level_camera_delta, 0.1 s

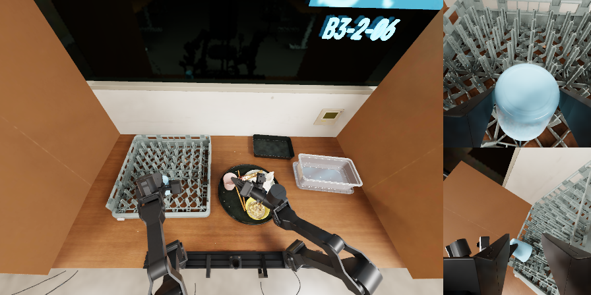R 69 650 349, -82 -1 57, 30 84 44, 33. L -265 726 367, -15 62 77, 99 2 17, 58. Camera 901, 2 78 63, 100 -2 0

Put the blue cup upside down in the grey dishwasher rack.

R498509511501502491499 L500500500500500500490
